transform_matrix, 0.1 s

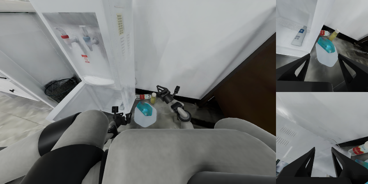R 488 -92 344, 87 47 13, 32 -34 -88, 49. L 363 156 185, 80 -43 -41, -24 -86 44, 83. Base. Camera 63 60 743, 70 1 -72, 0 -100 -1
right matrix: 0.372 0.324 0.870 0.488 -0.810 -0.344 0.475 -0.092 0.453 -0.881 0.135 0.344; gripper: 0.049
left matrix: 0.546 -0.239 0.803 0.363 0.257 -0.865 -0.432 0.156 0.797 0.442 -0.411 0.185; gripper: 0.083
base: 0.000 0.000 0.000

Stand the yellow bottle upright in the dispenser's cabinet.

right matrix: 0.374 0.323 0.869 0.488 -0.809 -0.344 0.476 -0.091 0.453 -0.882 0.133 0.344
left matrix: 0.546 -0.239 0.803 0.363 0.257 -0.865 -0.432 0.156 0.798 0.442 -0.410 0.185; gripper: 0.084
base: 0.004 -0.009 -0.006
